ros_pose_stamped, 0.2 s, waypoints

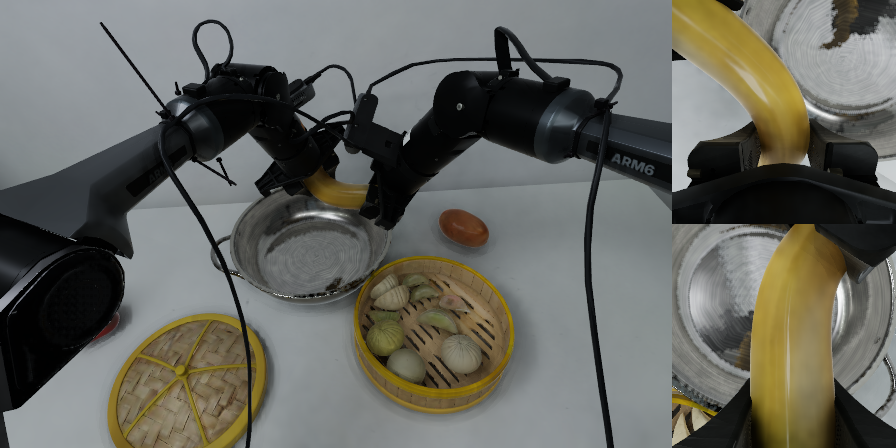R 436 -2 174, 34 43 -83, 93 -30 23, 31. L 493 78 173, 44 -20 -88, -36 85 -38, 36. Camera 22 25 542, 71 4 -70, -1 -100 -7
right_pose: {position: {x: 0.4360, y: -0.0021, z: 0.1744}, orientation: {x: -0.756, y: -0.588, z: -0.280, w: 0.068}}
right_gripper: {position: 0.0310}
left_pose: {position: {x: 0.4930, y: 0.0775, z: 0.1726}, orientation: {x: -0.225, y: 0.942, z: -0.155, w: 0.196}}
left_gripper: {position: 0.0357}

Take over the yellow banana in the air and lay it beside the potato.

right_pose: {position: {x: 0.4361, y: -0.0031, z: 0.1732}, orientation: {x: -0.756, y: -0.588, z: -0.280, w: 0.068}}
right_gripper: {position: 0.0000}
left_pose: {position: {x: 0.4925, y: 0.0775, z: 0.1720}, orientation: {x: -0.223, y: 0.942, z: -0.155, w: 0.195}}
left_gripper: {position: 0.0000}
